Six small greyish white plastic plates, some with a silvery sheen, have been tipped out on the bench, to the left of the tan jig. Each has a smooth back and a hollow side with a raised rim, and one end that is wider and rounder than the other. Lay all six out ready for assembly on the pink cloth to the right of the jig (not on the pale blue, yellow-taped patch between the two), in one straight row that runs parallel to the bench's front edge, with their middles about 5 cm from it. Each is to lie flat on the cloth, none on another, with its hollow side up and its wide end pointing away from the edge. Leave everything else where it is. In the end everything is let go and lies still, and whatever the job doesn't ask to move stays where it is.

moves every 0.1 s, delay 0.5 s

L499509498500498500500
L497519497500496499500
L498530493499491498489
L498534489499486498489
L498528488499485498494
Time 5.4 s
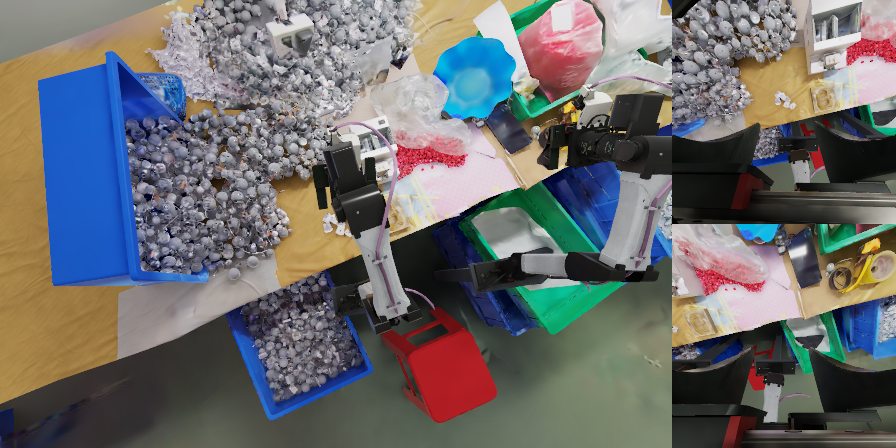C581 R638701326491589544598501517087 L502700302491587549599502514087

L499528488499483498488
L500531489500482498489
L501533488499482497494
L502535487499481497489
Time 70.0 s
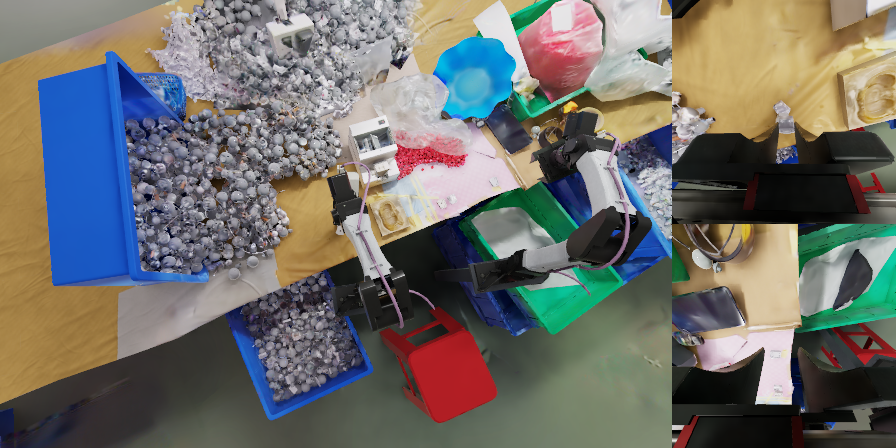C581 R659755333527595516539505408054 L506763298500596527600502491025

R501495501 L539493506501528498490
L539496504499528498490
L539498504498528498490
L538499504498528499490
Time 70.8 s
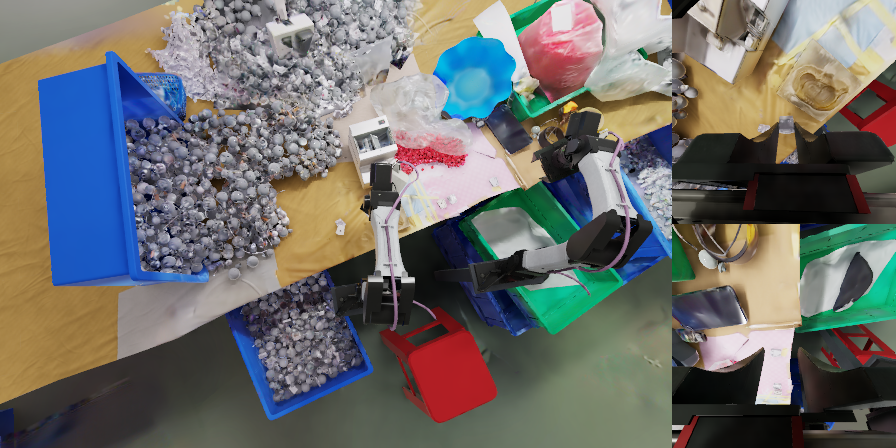C581 R660753333527595518539506408054 L529759305514596524579504438025

L539500502498529498490
L538500502498529498490
L538500502498529498490
L538500501498529498490
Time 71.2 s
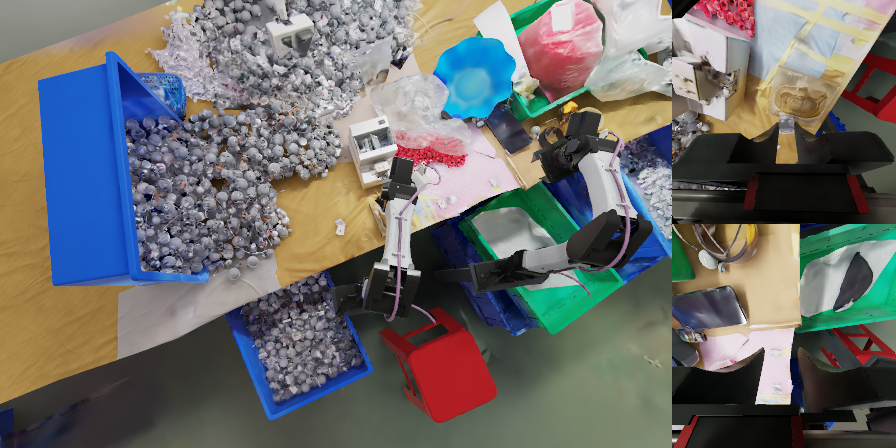C581 R660753333527595518539506408054 L540759308520596519558504419025

L538501501498529498490
L537501501498529498490
L537501501498529498490
L538502501498529499490
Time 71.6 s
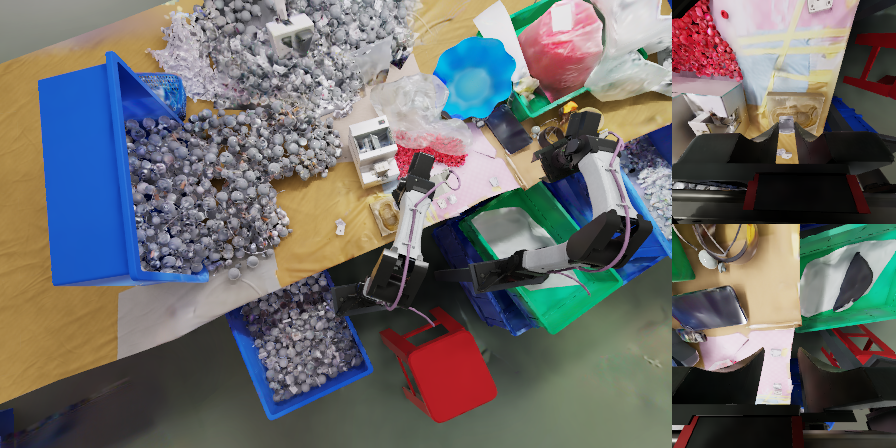C581 R660753333527595518539506408054 L552758310523597512533503405025

L538503500497530499490
L537503500497530498490
L536504501497530498490
L537503501498529498490
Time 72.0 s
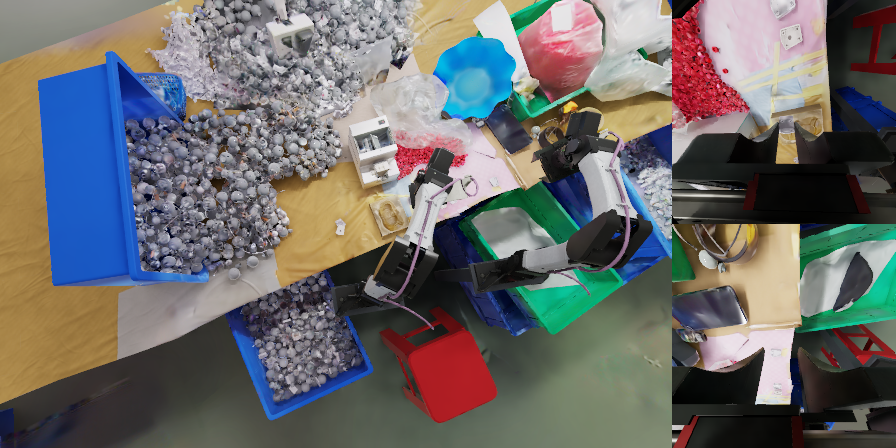C581 R660753333527595518539506408054 L564758313525597505505504400025

L538504500498530498490
L537505499497530498490
L536506500497530498490
L536507500497530498490
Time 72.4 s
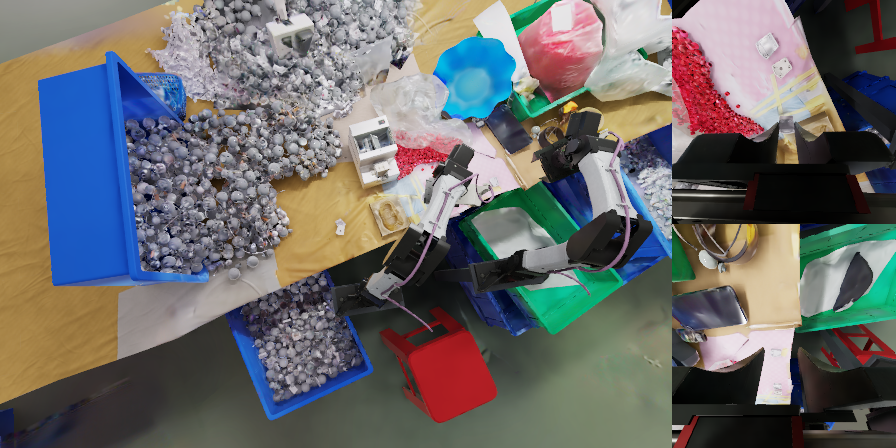C581 R660753333527595518539506408054 L575759315524597496476502403025

L536508500497530498490
L536509499497530498490
L536511499497530498490
L535513499496530498490
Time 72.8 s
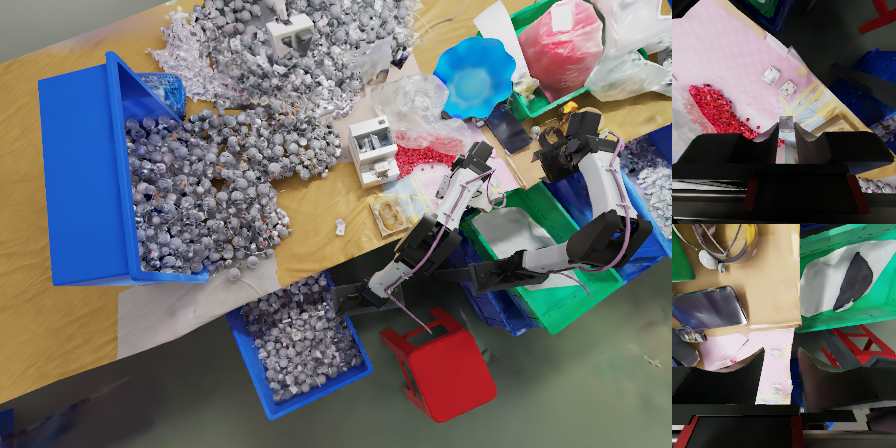C581 R660753333527595518539506408054 L586760317521597489450501414025

L533517499496530498490
L530520499497528498490
L521516496497521498490
L513517494497514499490
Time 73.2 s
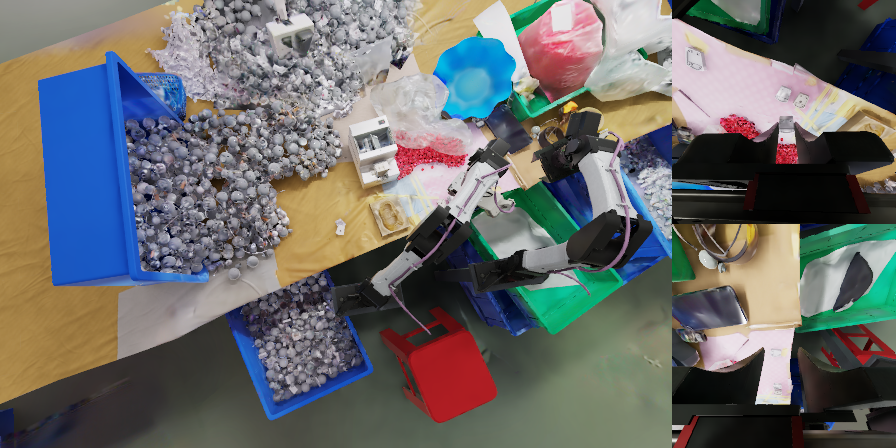C581 R660753333527595518539506408054 L597761320516597483427500431025

L507517494497509499490
L504519494497507500490
L503520493496506500490
L501521490496505501490
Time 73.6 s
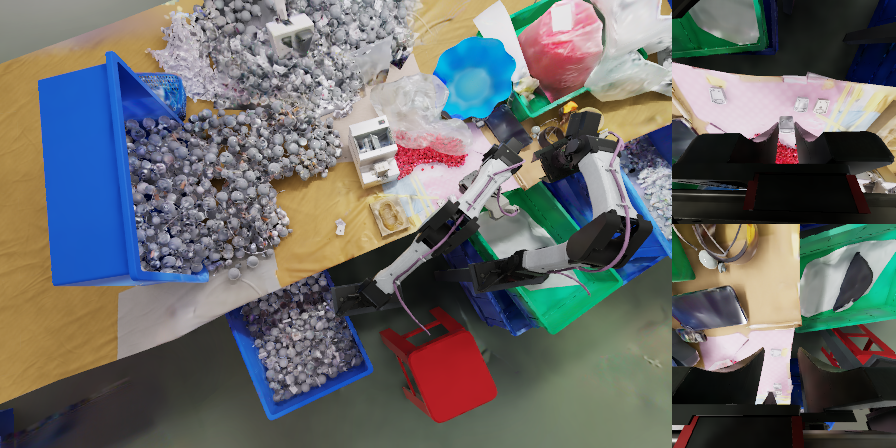C581 R660753333527595518539506408054 L607767321511597478411500454025

L500519489495504502490
L498519488495503502490
L499519489495502502490
L498520488495502502490
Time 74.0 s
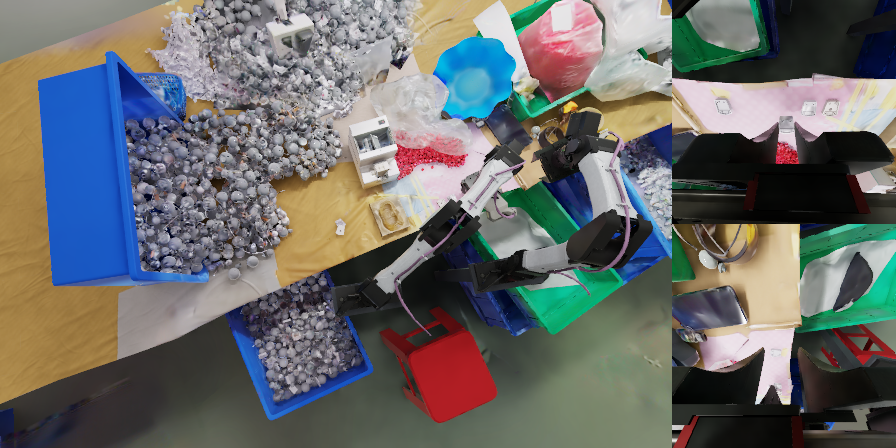C581 R660753333527595518539506408054 L609769322511597478409502459025

L498520488495502502490
L497518487495502503490
L497515487495502503490
L497514488495502502490
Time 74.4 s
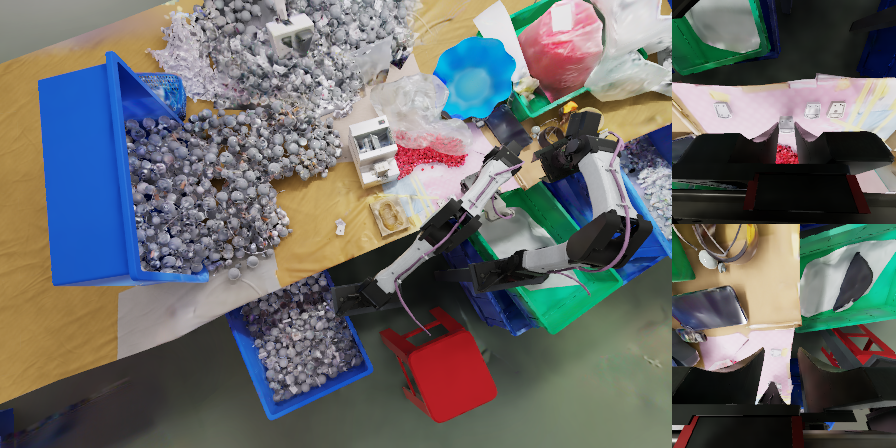C581 R660753333527595518539506408054 L609771322511597478408502460025

L497514488495501502490
L497513488495501502490
L499509490496501502490
L500506493497501500490
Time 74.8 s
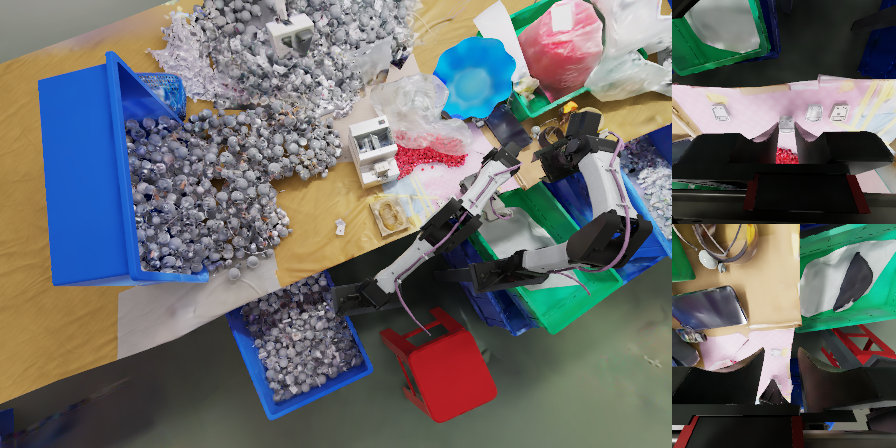C581 R660753333527595518539506408054 L609773322511597478408502460025

L501503496
L500501498
L501498500
L501498500
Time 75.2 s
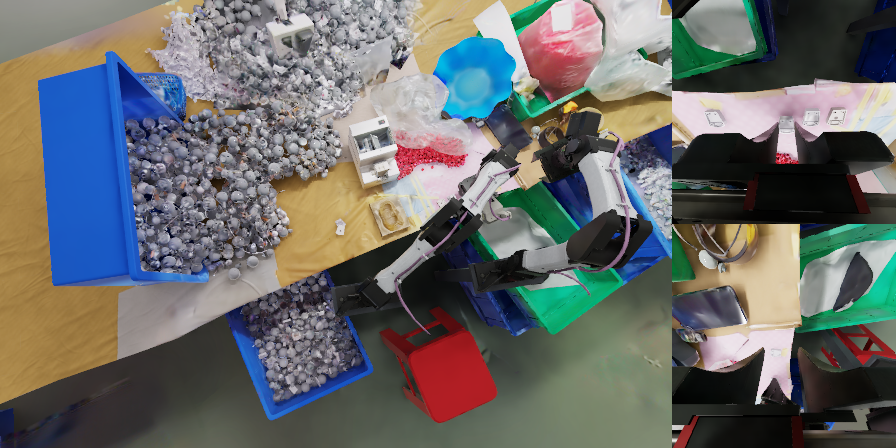C581 R660753333527595518539506408054 L608776320509597476408499461025

L502498500
L502498500
L501498500
hold
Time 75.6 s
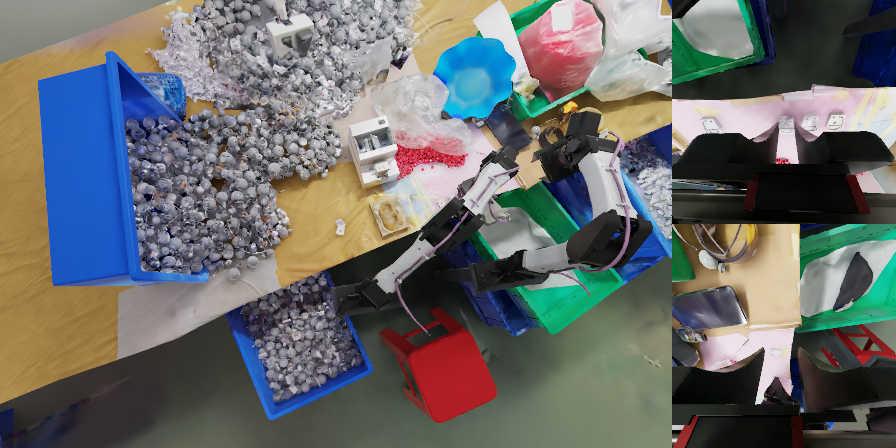C581 R660753333527595518539506408054 L608777319508596474408498462025

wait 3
L501499500500500500514
L501499500500500500512
L500499502501500500508
L499499504
L498499503
L498499503
L498499503
L498499503
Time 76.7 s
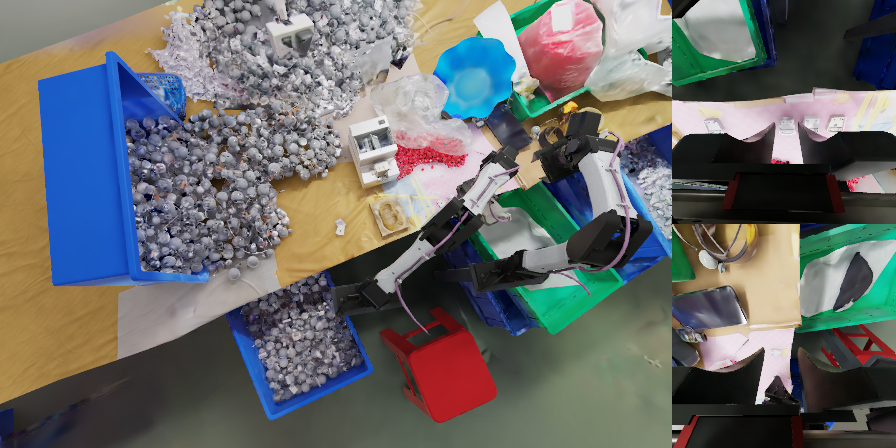C581 R660753333527595518539506408054 L609777318510596473408499462036

L498495503
L499490502502500500500
L501484502503500498500
L501477502503500498500
L497470500503498497500
L493463500503496497500
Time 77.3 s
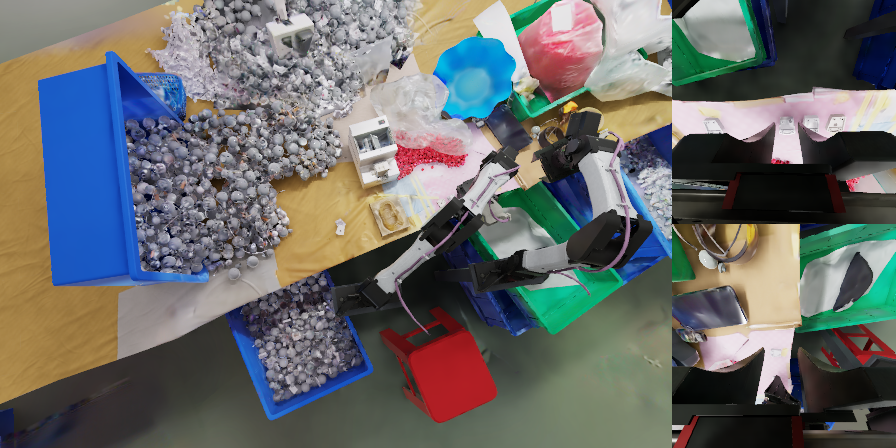C581 R660753333527595518539506408054 L609777319509596473408498462036

L485462497504489496500
L476467492503483497500
L468475490502476498500
L463479491501472498500
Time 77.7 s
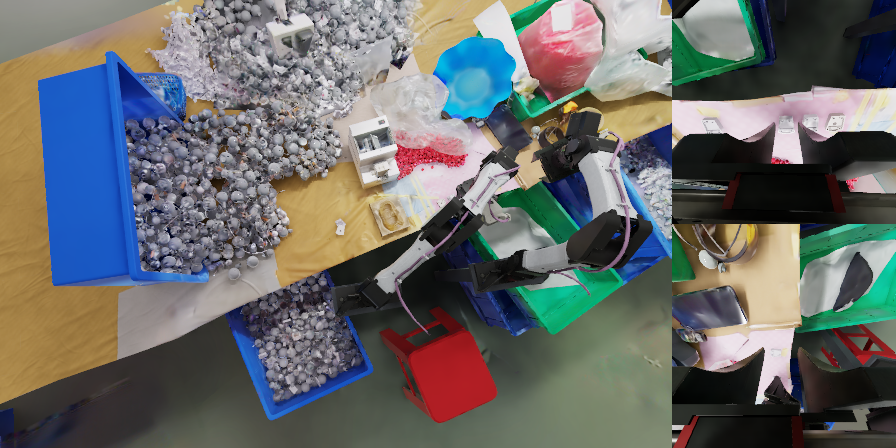C581 R660753333527595518539506408054 L608776319509596474408498462036

L461483490500470498500
L461484489500470498500
L462485489500470498500
L462487488500470497500
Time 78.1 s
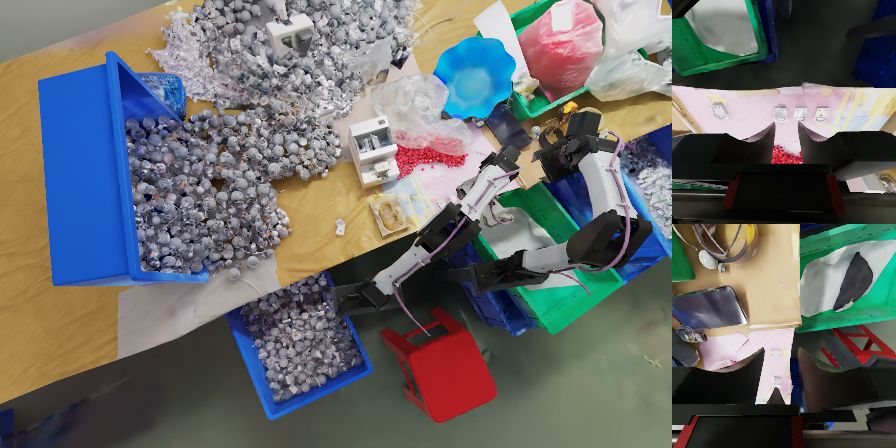C581 R660753333527595518539506408054 L604766317515597480412503453036

L462488489501469497500
L461489488500469498500
L461490488500469498500
L460492489500469498500
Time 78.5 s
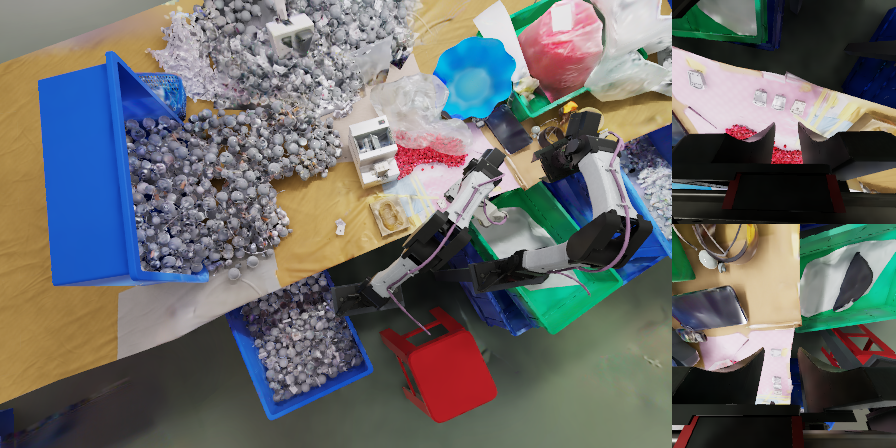C581 R660753333527595518539506408054 L592763314521597487428507431036

L460493489501469498500
L460494489501470498500
L460495489501470498500
L460495489501470498500
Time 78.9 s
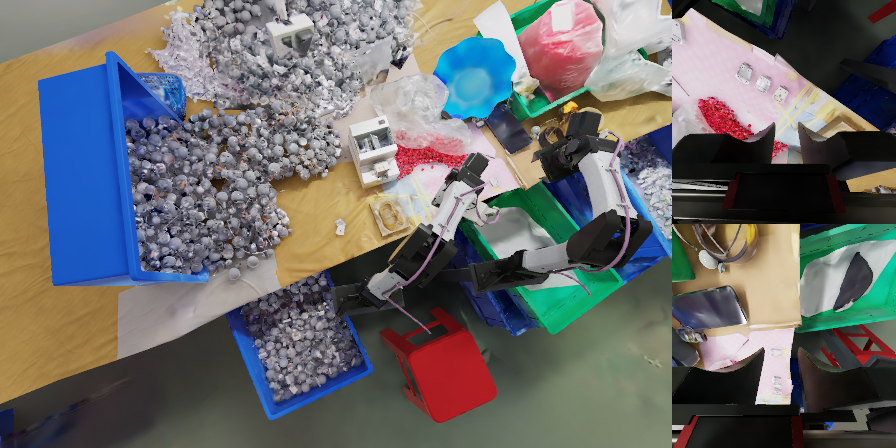C581 R660753333527595518539506408054 L580760311527596496451510414036

L460496489501470498500
L461496489501470497500
L460497489501470497504
L460498489501470498500
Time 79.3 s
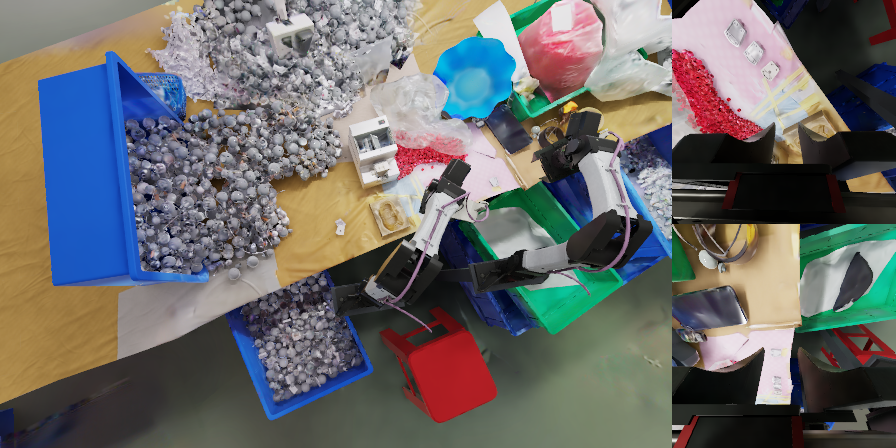C581 R660753333527595518539506408054 L567758308529595508481514403036

L461499489501470498500
L461500489501470498500
L461500488501470497500
L461501488501470497500
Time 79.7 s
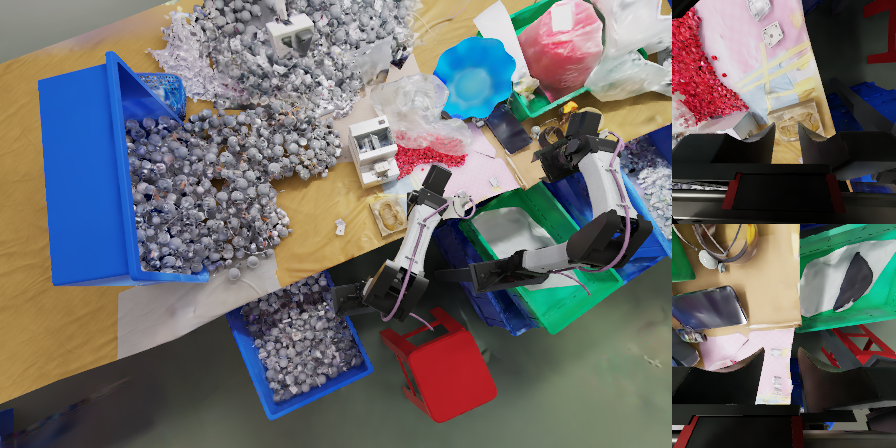C581 R660753333527595518539506408054 L556757305528594517506516401037

L461501489501471497500
L461502489501471498500
L461503488501472498500
L462503488502472498500
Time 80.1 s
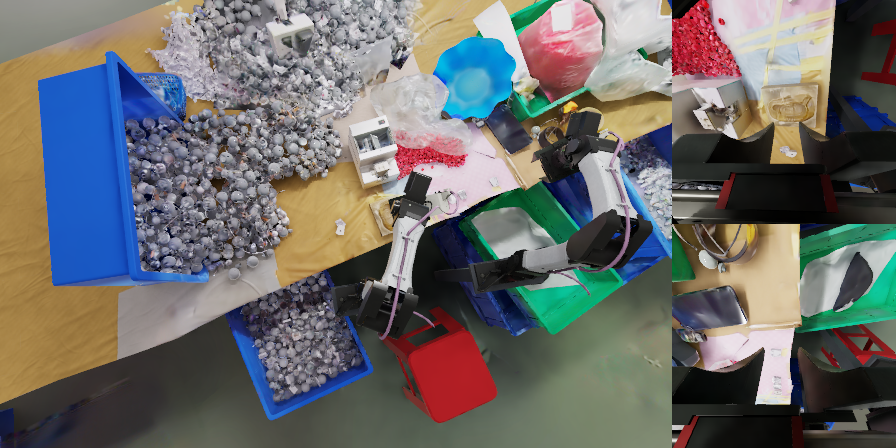C581 R660753333527595518539506408054 L544756302524593527534517408039

L462504488502472497500
L462504488502472497500
L462506487501472497500
L463506487501472497500
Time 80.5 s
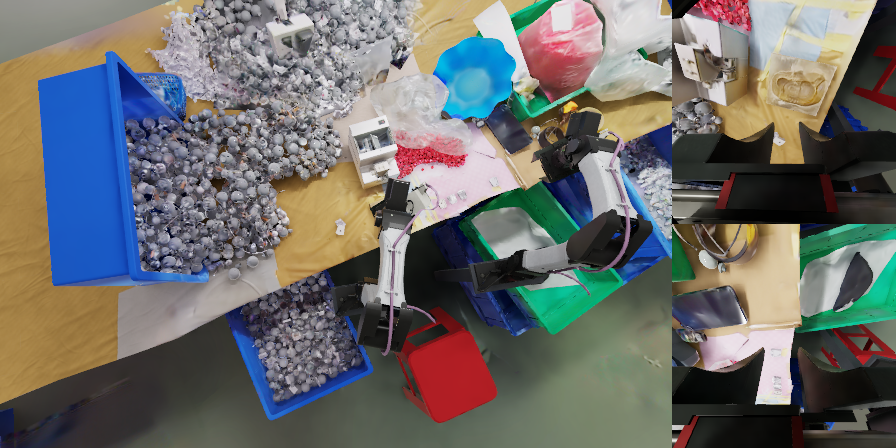C581 R660753333527595518539506408054 L531756299518592535560518422039

L463508488501473497500
L465509488501473497500
L476508490501481498500
L483512491500485498500
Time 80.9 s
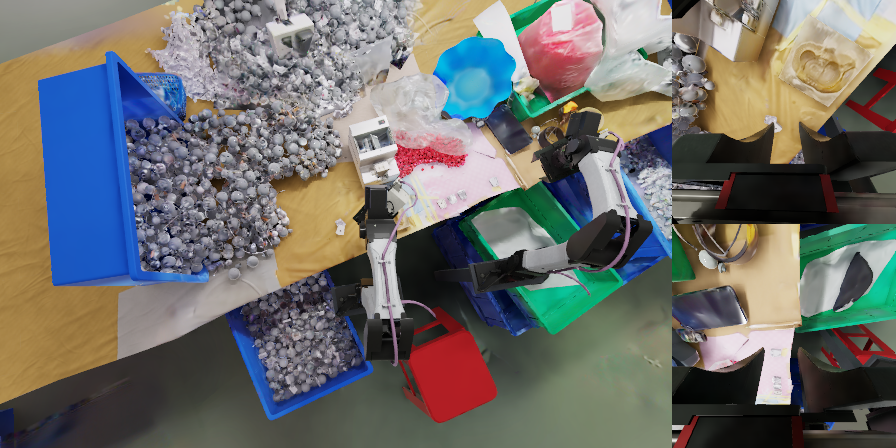C581 R660753333527595518539506408054 L518756296509591541580518443039

L485515494500487499500
L485517493500486498500
L488517492499488498500
L492517492498491498500
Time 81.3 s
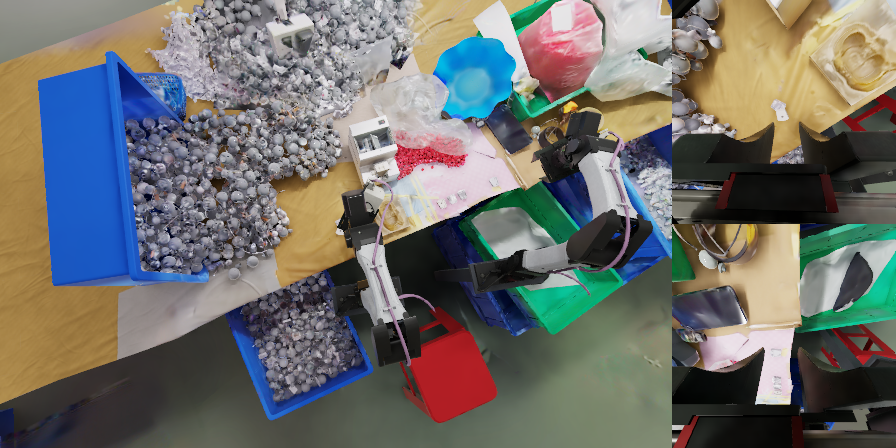C581 R660753333527595518539506408054 L507758293500590544593517466039

L496515494498495499500
L498515495498496499500
L498514495498496499500
L499514495498497499500
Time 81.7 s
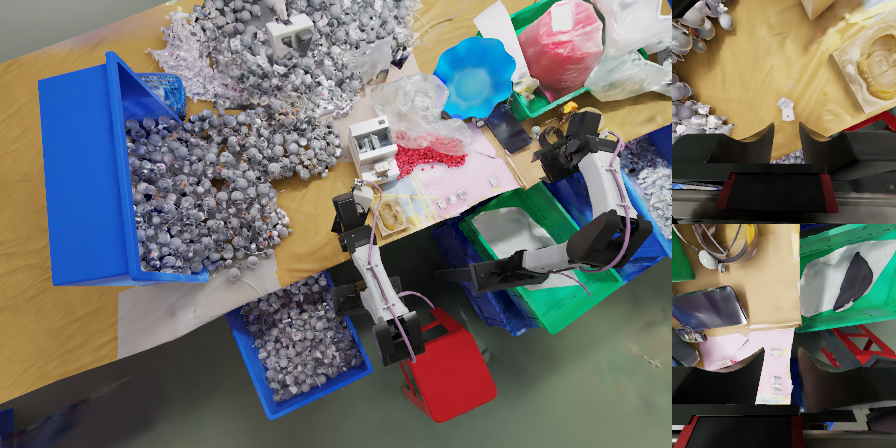C581 R660753333527595518539506408054 L502762292495589546596517477039

L499514495498497499500
L499512494498497499500
L499509494497497499500
L499507494498497499500
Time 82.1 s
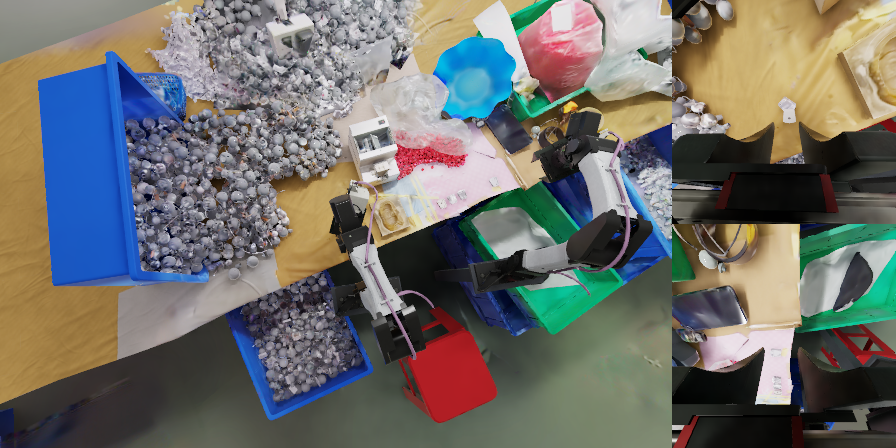C581 R660753333527595518539506408054 L502765293495589546596516479039

L498505495498497500500
L498505495499497500500
L498505495499497500500
L499504496499497500500
